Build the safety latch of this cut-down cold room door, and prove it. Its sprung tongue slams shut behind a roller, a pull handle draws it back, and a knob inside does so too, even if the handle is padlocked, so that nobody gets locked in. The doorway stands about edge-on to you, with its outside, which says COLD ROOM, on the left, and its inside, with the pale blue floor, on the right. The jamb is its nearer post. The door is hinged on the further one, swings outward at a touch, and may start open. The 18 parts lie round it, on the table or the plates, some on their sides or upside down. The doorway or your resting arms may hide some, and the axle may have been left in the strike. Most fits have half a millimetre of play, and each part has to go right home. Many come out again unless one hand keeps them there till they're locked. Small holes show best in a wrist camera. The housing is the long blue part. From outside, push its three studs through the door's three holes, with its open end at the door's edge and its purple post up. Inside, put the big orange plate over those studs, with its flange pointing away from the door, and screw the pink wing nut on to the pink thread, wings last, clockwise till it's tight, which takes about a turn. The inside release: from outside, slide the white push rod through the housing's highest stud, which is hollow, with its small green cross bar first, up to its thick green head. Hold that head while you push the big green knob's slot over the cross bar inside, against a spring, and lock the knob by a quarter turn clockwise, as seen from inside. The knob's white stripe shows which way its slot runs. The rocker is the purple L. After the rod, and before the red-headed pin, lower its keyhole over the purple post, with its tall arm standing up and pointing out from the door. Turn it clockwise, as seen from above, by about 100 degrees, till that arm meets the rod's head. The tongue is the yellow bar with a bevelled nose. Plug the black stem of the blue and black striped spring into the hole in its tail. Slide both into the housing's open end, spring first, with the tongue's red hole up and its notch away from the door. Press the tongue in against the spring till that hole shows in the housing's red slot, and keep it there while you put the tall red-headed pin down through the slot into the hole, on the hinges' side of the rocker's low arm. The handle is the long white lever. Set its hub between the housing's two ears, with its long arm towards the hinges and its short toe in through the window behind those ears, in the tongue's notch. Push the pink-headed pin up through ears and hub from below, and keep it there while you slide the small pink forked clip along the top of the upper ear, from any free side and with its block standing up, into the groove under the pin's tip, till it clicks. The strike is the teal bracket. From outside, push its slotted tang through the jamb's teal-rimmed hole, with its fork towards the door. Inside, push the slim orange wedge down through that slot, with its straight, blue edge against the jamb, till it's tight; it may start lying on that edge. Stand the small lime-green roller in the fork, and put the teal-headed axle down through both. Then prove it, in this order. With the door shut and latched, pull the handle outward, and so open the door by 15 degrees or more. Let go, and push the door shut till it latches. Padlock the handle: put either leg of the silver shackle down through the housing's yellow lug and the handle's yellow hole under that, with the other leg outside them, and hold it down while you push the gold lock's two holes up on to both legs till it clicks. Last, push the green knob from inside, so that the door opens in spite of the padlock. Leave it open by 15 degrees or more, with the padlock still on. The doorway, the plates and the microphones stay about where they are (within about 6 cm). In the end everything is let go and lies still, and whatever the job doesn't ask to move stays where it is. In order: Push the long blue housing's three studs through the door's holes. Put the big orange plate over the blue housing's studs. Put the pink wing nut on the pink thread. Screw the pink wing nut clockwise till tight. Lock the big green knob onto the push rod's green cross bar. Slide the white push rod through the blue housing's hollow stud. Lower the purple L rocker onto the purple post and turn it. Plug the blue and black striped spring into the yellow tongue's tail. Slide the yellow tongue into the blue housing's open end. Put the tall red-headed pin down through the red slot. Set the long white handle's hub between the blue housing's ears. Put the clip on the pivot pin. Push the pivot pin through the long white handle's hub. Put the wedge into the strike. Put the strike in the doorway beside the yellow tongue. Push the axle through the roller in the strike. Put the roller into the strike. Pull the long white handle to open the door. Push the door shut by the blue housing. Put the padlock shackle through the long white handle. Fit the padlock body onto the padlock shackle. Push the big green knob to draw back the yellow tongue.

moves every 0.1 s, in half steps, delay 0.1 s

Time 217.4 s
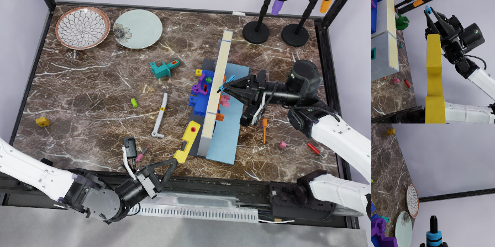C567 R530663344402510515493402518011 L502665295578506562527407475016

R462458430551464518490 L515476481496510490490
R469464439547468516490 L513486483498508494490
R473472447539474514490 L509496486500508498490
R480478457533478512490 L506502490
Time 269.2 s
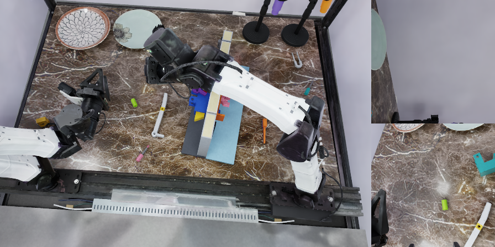C567 R481668361451571550587542526028 L444680367512498599498400498037

R494496498502546508500 L422500546496468506500
R496502498502548506500 L450502535496478506500
R500514498502550504500 L479500521498490504500
R506534492500544496500 L501496512
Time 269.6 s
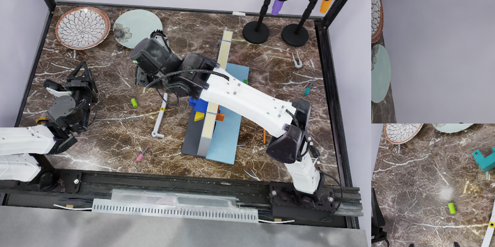C567 R477669360457570557588546510028 L433680373497499600500400499037

R509548488499538488500 L502496510
R517562485499530480500 L502496510
R523570485499524476500 L500494510
R525550489501518480500 L500496510
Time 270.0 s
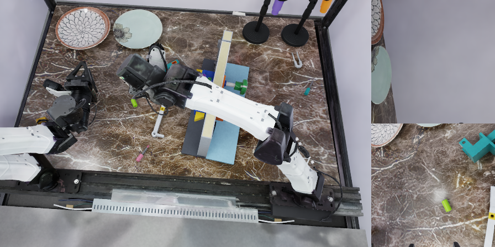C567 R476679358468574559591542497028 L433680373496499600501400499037

R530554491501512476500 L500500506
R536568490499510470500 L502502502
R537584488496508466500 L502502500
R541598484496506460500
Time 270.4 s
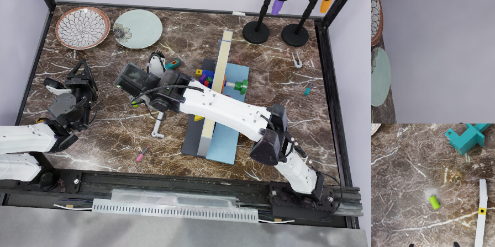C567 R477687356475578558593535492028 L433680374495500600501400500037

R543602482494504460500
R543590482496504462500
R537564486498504468500
R535554486501504472500
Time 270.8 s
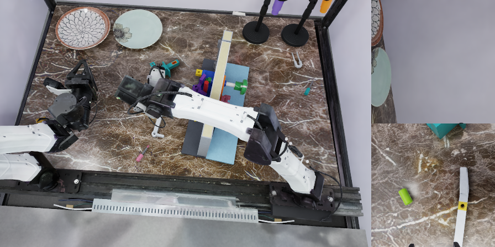C567 R481701354487584553597521491028 L433680374495500600502400500037

R533544488501502474500
R533540488503502474500
R531540488503502474500
R531538488503502476500
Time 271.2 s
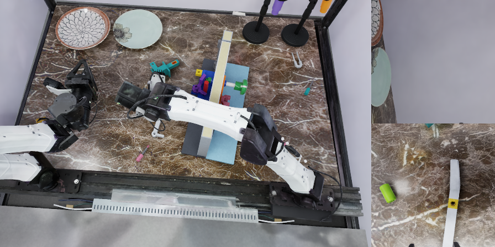C567 R483708353493586551599514490028 L433680374495500600502400500037

R532530490503502476500
R532522492505502478500
R530520493505502480500
R528518493505502480500
